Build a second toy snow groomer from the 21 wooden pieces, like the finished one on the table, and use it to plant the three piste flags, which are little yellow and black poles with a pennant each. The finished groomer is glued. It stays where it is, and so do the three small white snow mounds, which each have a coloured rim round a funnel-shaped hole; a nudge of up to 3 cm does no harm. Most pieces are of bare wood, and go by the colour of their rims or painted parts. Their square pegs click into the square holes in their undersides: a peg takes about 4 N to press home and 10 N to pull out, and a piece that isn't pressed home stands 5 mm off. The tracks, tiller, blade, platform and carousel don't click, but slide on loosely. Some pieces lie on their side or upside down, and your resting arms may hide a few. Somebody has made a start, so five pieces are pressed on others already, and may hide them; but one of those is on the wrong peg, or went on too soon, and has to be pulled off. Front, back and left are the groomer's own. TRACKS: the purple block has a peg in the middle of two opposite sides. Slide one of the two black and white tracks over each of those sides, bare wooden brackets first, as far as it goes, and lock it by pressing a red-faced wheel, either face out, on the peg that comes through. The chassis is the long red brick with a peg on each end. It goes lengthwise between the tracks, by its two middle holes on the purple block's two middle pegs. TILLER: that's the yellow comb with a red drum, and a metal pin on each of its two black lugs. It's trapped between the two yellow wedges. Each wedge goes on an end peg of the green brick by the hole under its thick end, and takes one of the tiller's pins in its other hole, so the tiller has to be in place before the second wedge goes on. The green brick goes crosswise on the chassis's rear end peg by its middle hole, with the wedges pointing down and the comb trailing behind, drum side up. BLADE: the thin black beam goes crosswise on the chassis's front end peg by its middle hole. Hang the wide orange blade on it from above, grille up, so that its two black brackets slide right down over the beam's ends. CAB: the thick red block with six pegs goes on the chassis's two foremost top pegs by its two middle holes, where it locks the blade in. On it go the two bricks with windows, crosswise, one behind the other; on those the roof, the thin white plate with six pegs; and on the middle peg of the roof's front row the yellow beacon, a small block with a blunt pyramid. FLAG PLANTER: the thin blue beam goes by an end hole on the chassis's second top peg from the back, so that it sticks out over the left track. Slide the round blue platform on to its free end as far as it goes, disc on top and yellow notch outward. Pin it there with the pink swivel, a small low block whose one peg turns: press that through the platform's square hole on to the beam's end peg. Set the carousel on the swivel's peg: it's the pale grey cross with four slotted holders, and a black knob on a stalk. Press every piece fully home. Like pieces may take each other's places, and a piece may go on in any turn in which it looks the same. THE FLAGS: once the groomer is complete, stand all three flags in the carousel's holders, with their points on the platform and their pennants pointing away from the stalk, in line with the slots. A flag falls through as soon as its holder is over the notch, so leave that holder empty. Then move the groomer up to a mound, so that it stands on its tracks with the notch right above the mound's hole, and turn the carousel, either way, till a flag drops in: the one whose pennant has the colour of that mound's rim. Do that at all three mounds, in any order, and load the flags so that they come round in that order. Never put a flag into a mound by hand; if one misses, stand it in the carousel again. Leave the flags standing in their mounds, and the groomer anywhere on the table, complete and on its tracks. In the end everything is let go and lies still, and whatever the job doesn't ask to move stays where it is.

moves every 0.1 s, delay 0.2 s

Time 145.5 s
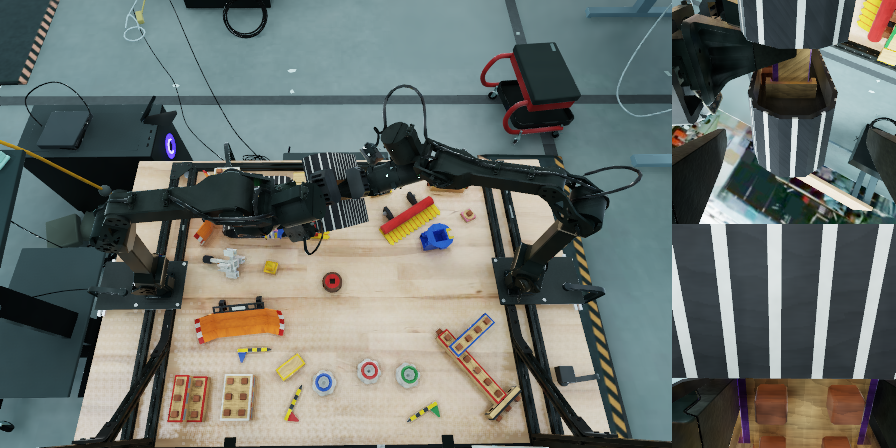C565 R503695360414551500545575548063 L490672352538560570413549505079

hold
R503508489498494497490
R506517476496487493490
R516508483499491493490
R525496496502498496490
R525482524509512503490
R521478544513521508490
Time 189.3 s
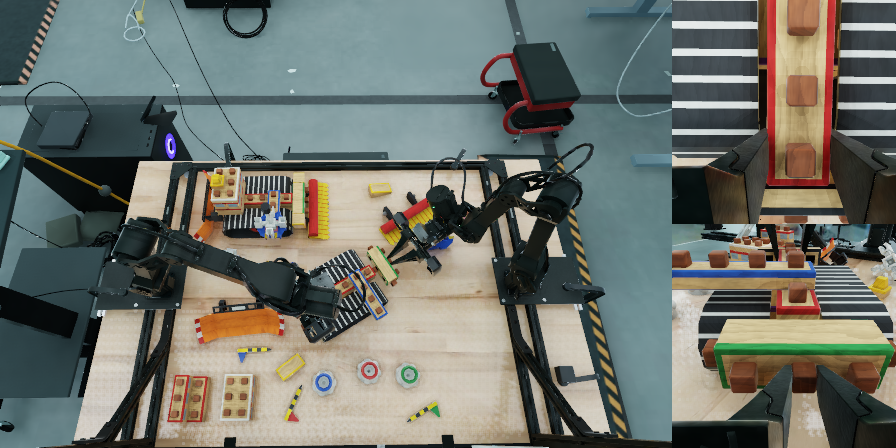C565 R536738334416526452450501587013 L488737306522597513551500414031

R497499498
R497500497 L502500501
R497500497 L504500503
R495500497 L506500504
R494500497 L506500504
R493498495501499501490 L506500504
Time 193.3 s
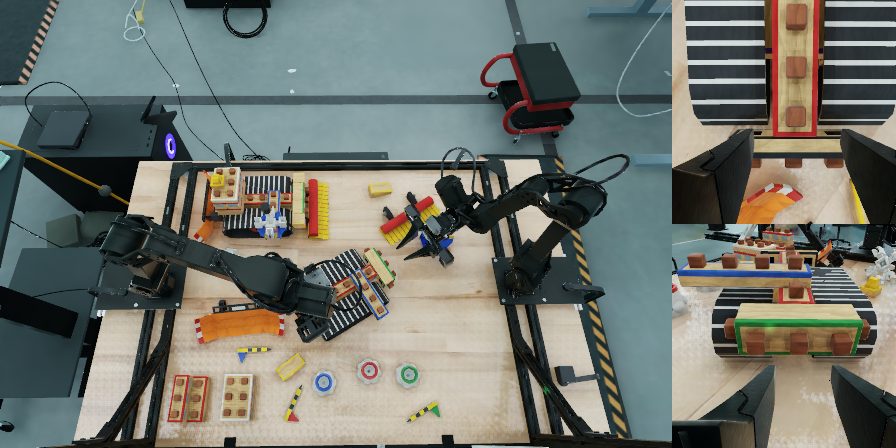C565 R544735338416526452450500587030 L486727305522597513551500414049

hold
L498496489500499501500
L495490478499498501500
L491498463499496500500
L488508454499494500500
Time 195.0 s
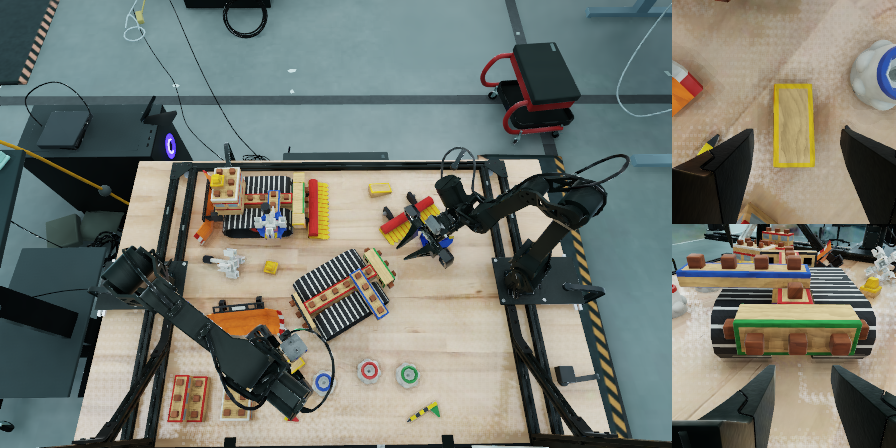C565 R543735338416526452450500587030 L475737273520597516563500422049

L503511501
L505523504
L505528505
L505526504
L504522503
L504519503
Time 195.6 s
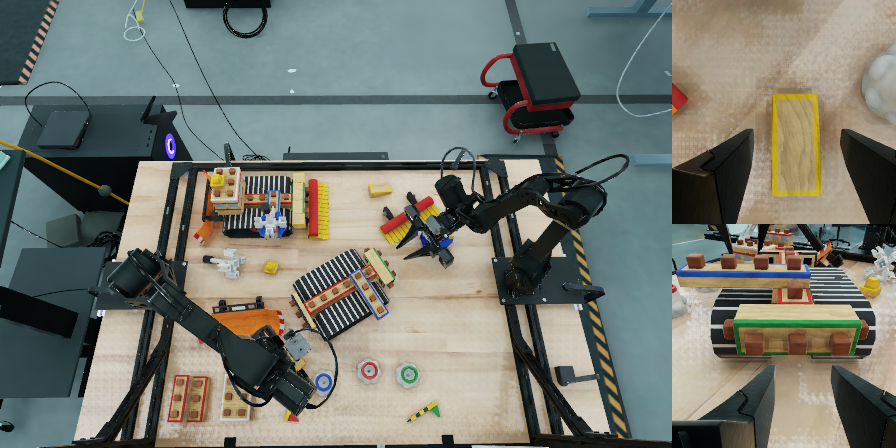C565 R543735338416526452450499587030 L477746274520597516563500422049

L503514502
L502510502
L500505501
L499502500
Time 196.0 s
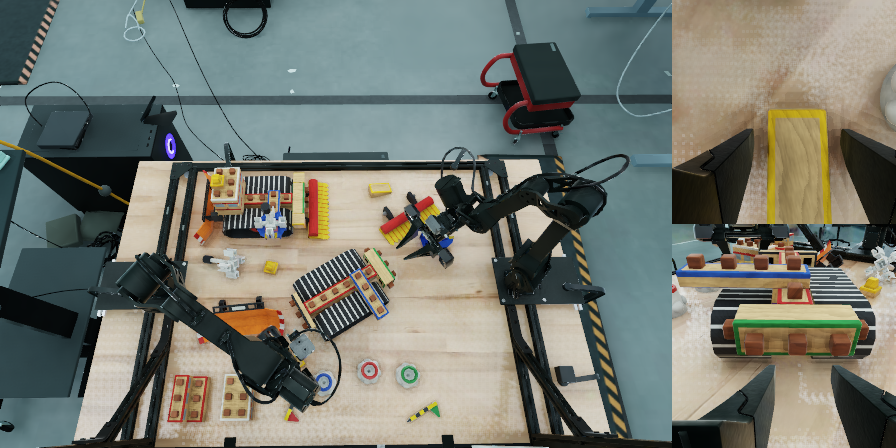C565 R543735338416526452450499587030 L478752275520597516563500422049

L499501500500500501460
L500501500500500501460
L500500500500500500463
L500500500500500500470
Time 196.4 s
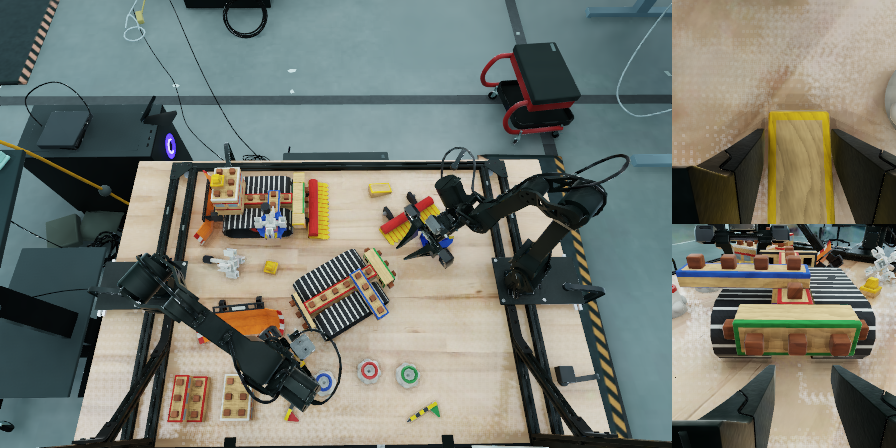C565 R543735338416526452450499587030 L478753275520597516563500422034

L500500500500500500470
L500500500500500500470
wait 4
L500493500
L500486500
L501477500497496500490
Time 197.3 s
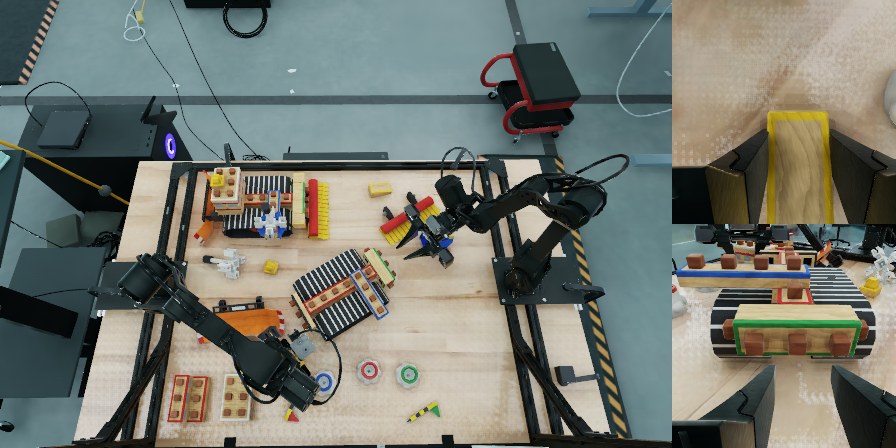C565 R543735338416526452450499587030 L478752275520597516563500422031

L503472500494492500490
R505486502500500499521 L506474498486483502490
R511472504501500500521 L508479498480476503490
R512462502503499500514 L509483498478472504490
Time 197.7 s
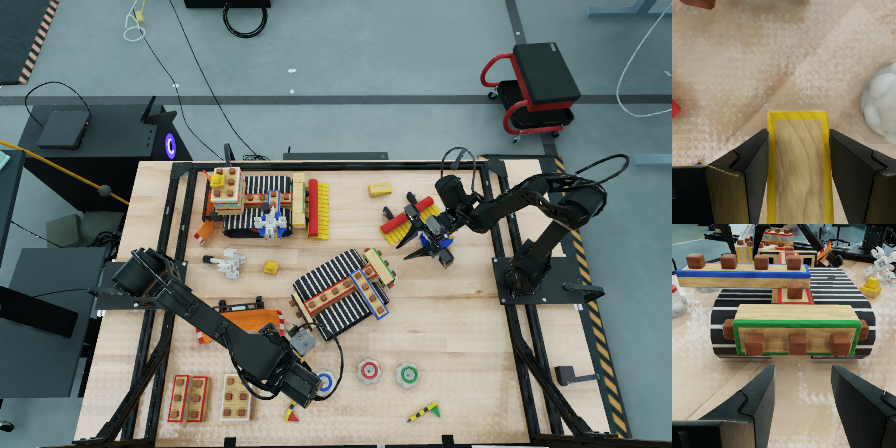C565 R544733338416526452450498587038 L479743275518598511571495430031

R510457498506498501500 L510484498478471505490
R504452489512494499500 L511486499478472506490
R500450482518491498500 L512486500477472507490
R493453475525486497500 L513486500477473508490
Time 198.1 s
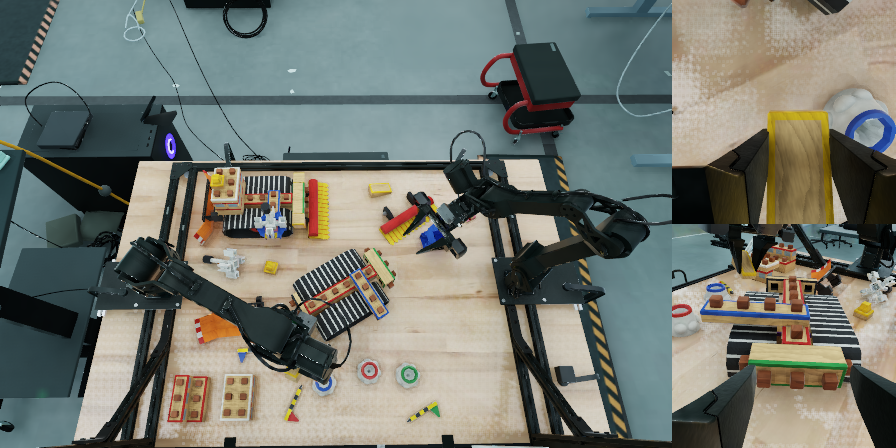C565 R547716337418530451447492584051 L483737275511598486593485467031

R489457471529482497500 L514485501477473508490
R483465470530480497500 L514484503477473509490
R481473471531479499500 L514484504477474510490
R476481471530479501500 L515483507476475511490
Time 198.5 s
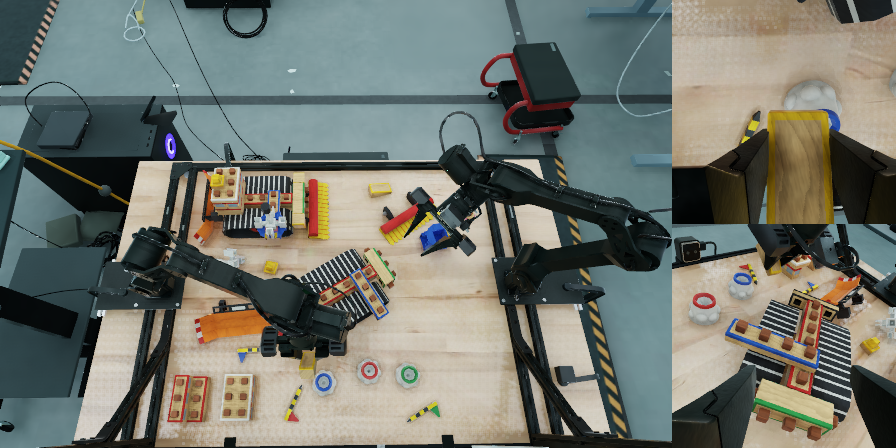C565 R543699326432553449428466561051 L489731275510591461599493509031

R474485470530479502500 L516482508475476511490
R472488466530479504500 L516481510475477512490
R471491463529478506500 L516481511475478514490
R473495459528478507500 L517479513474480514490
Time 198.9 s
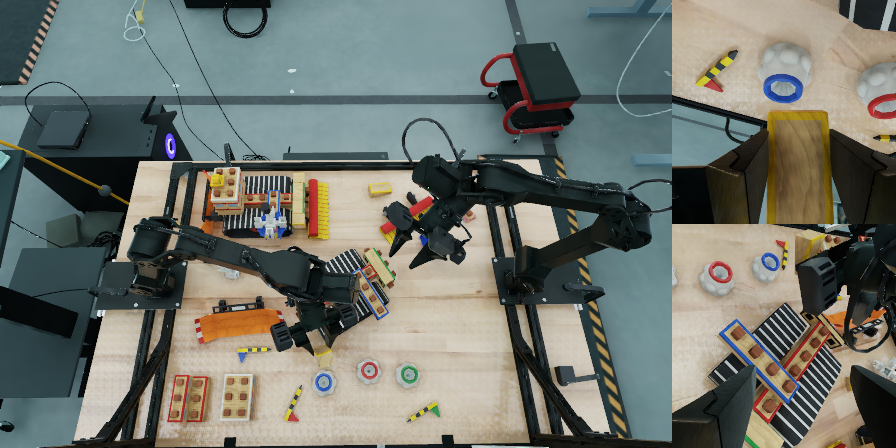C565 R534693316444570455418449525051 L494725278514578440591513539031

R475498456528478508500 L518479515473481515490
R480502457526479508500 L519482510479486512490
R485504460523481507500 L519486504484490509490
R490508471517486505500 L511492500492496504490
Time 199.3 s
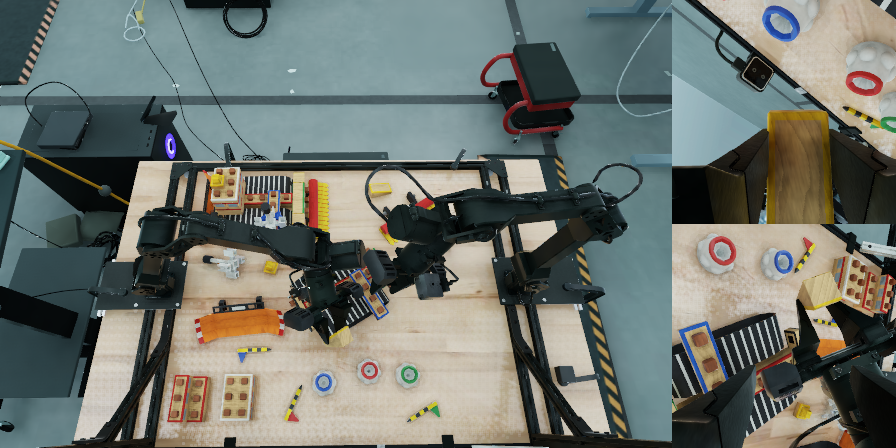C565 R524691299449580468423441477051 L502717283521558421572546552031

R492510478512490504500 L504497501497499501490
R496509490506496502500 L501500500
R499504497
hold
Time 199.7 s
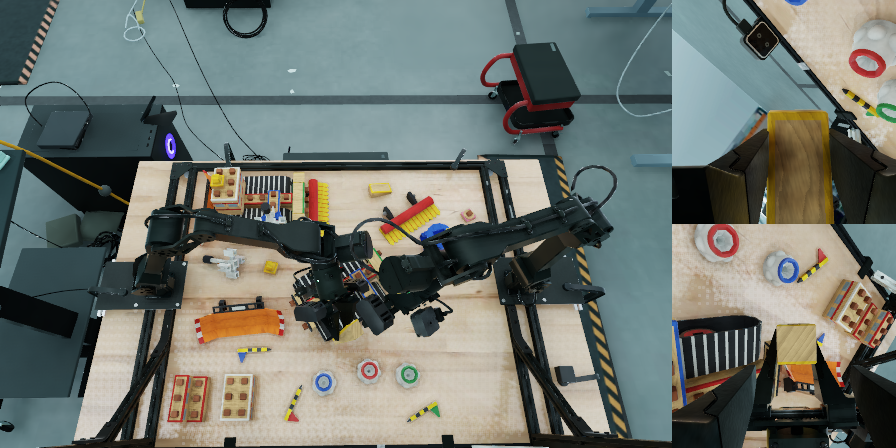C565 R519695287449583477434445449051 L506714284523550417566555551031

hold
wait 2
R494510498
R489519496
R487522495
